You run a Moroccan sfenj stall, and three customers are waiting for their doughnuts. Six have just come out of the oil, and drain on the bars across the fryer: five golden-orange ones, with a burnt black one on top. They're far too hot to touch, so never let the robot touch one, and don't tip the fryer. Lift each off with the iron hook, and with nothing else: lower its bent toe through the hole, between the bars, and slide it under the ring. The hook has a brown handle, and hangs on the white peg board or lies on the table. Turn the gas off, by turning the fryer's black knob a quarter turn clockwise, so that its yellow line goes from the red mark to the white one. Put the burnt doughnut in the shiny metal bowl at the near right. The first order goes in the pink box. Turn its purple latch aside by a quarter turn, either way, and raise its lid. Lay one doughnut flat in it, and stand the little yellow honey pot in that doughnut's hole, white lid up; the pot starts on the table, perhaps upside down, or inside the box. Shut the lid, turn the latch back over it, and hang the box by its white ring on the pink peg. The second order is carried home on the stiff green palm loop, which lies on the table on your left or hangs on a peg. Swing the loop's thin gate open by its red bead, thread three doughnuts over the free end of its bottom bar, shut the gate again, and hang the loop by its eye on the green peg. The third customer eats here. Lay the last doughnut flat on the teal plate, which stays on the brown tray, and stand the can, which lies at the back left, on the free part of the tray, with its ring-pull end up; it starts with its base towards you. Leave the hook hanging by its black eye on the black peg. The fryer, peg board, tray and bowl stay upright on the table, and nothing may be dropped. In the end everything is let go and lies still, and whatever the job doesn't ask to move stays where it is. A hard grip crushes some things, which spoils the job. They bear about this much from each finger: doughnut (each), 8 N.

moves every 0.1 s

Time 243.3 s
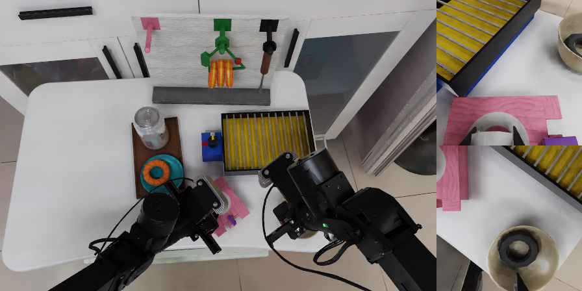C568 R536662281485596524582499557025 L503678290567554550559500420027

L501498501500500499474
L501498500
L501498500
L501498501
L501498501
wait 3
L500489500
L500479500
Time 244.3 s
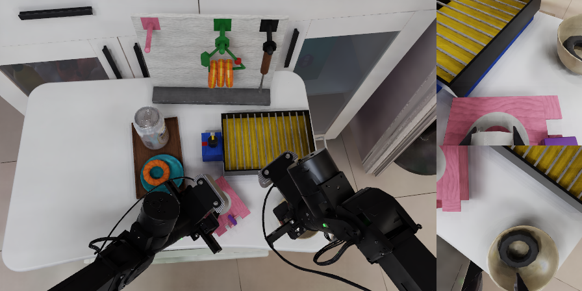C568 R536662281485596524582499557025 L504678290568554550559500420027

L498472500501499500490
L497471501501497500490
L484469508499490501490
L472464516499484501490
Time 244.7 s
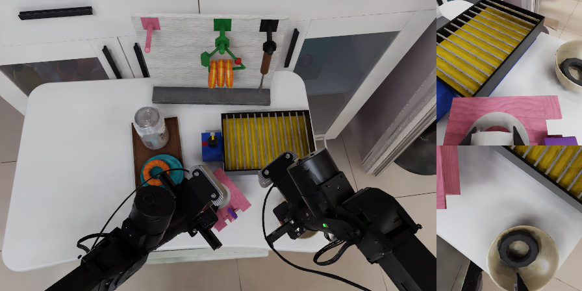C568 R536662281485596524582499557025 L501664291565553554564500423027

L464462521499481500490
L461464524499480501490
L461467524499480501490
L461467524499479501490
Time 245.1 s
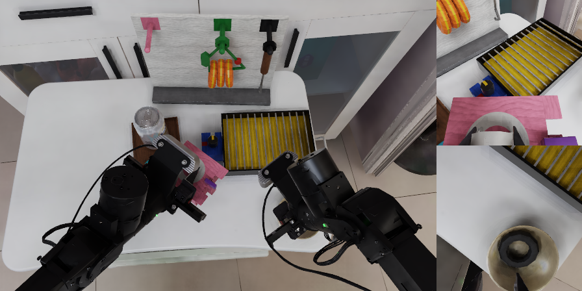C568 R536662281485596524582499557025 L488649301550553569581500441027

L467474526499481501490
L474480527499484501490
L479487526499486501490
L482491529499486501490
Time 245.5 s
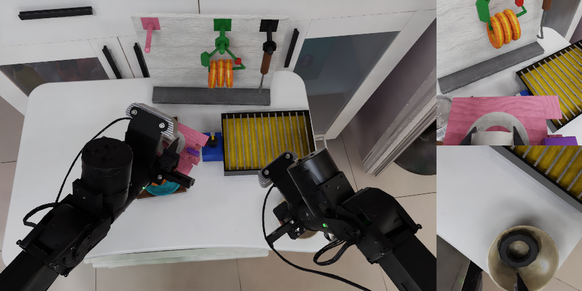C568 R536662281485596524582499557025 L480642310538553576589500455027

L483490534500485501490
L484491534500486501490
L484491534499486501490
L484491534499485500490
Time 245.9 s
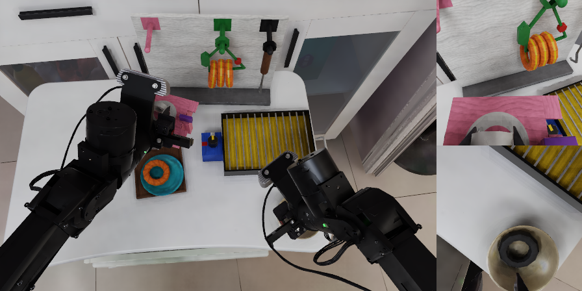C568 R536662281485596524582499557025 L475637325524553581596500472027

L484492533500485500490
L485493530500486501490
L487493527500488501490
L488494523500489501490
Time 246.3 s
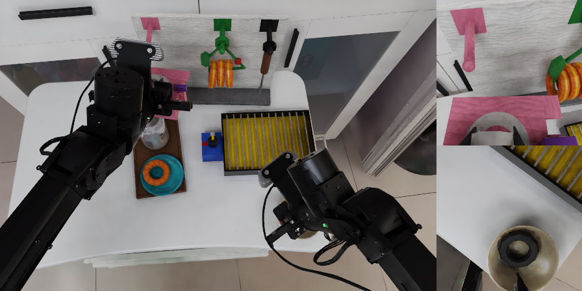C568 R536662281485596524582499557025 L472635337512553584599499487027

L489496518500491501490
L490497514500492501490
L492498512500494501490
L493498510500495501490
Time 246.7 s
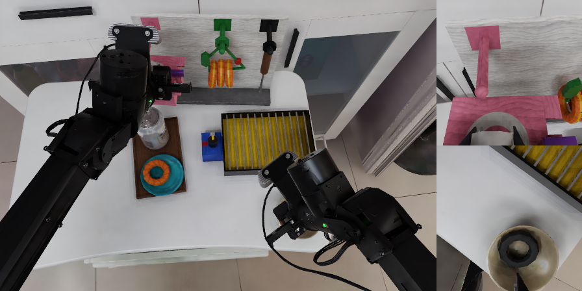C568 R536662281485596524582499557025 L470634342507553585600499493027

L494498508500496501490
L494498507500496502490
L494498507500496502490
L494499507500496501490
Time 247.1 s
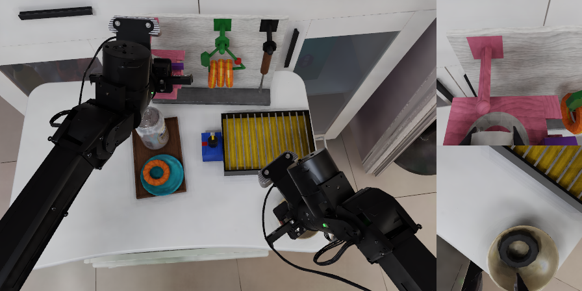C568 R536662281485596524582499557025 L470634345504553585600499495027

L494499506500497501490
L494499503
L495499501
L496499500
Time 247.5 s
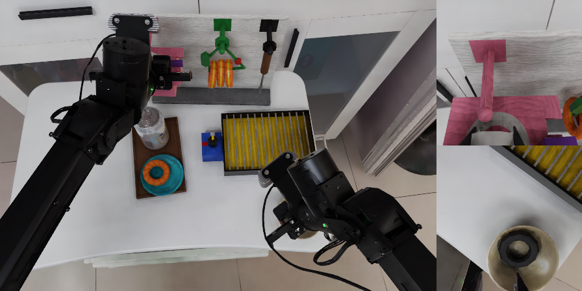C568 R536662281485596524582499557025 L470634347504553585600499496027

L496499500
L496498499
L496498499
L496499500
L497498500
L498498500
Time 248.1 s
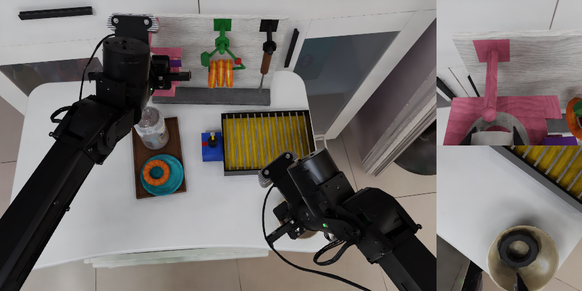C568 R536662281485596524582499557025 L469634347502553585600500497027

hold
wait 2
L499500501
L499501504
L499501505499500500490
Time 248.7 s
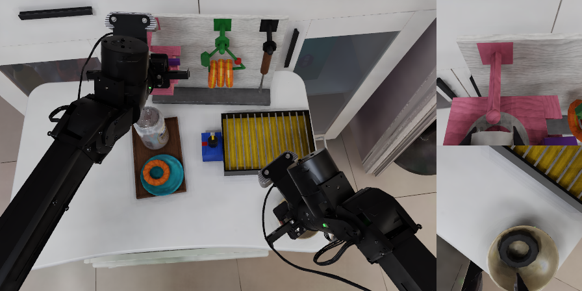C568 R536662281485596524582499557025 L468633347502553585600500498027

L499503506
L500505509
L502505512
L502504509
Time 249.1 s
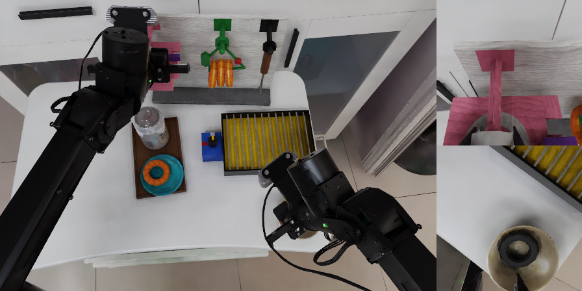C568 R536662281485596524582499557025 L468634350501554584600500498027

L500501509
L501500509
L501500509
L500501508
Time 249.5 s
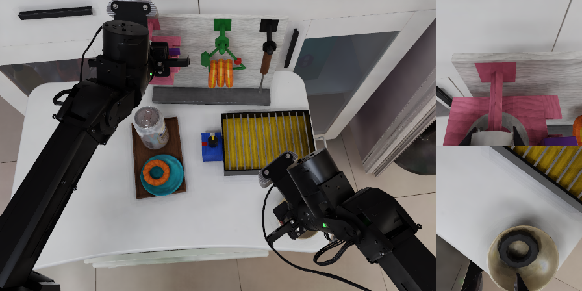C568 R536662281485596524582499557025 L468634353502554584600500498027

L501503507
L501505506
L501505504
L501503503
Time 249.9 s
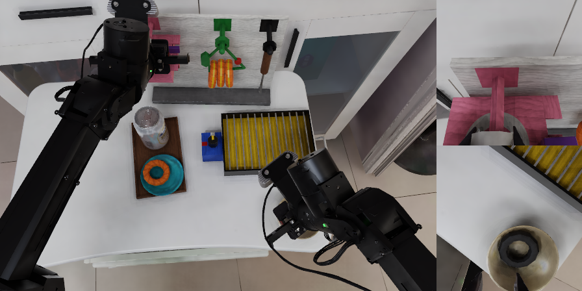C568 R536662281485596524582499557025 L467635355501554584600500499027

L502502502
L502502501
L502502501
L502502501
L502502501
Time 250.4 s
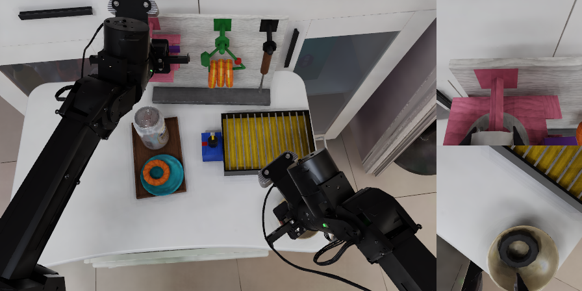C568 R536662281485596524582499557025 L468635355501554584600500498027

L502501500
hold
hold
L500500500500500500516
L500500500500500500516
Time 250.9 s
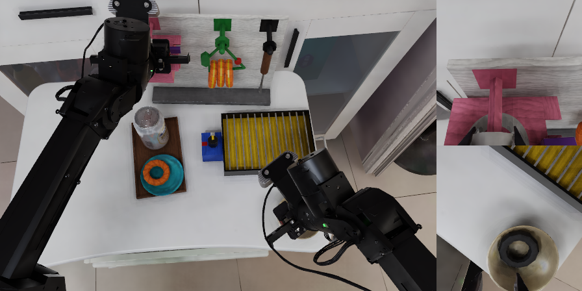C568 R536662281485596524582499557025 L468635356502554584600500498028

L500500500500500500513
L500503499
L500503498
L499503499
L499503499
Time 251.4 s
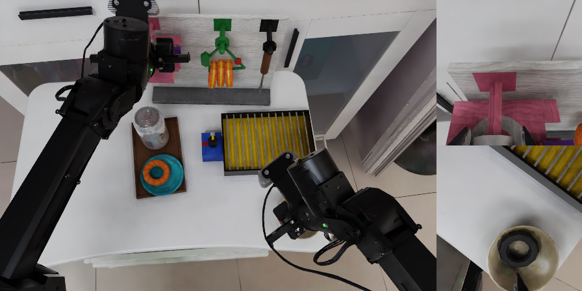C568 R536662281485596524582499557025 L468634356502553585600500498042

L500503499
hold
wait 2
L500497494
L499494488
